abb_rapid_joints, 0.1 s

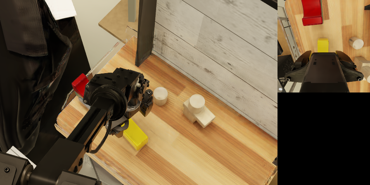R joints 23 4 36 3 49 -61, 247 87 71, 1 0 -100, 99 -16 1, 51. Camera 58 -83 770, 32 25 -91, 62 -78 0
MoveAbsJ [22.6,4.1,35.6,2.8,49.1,-61.0], vmax, fine, tool0;
g_MoveTo 51.0;

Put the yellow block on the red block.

MoveAbsJ [21.6,6.2,35.5,3.4,48.8,-61.9], vmax, fine, tool0;
g_MoveTo 51.4;
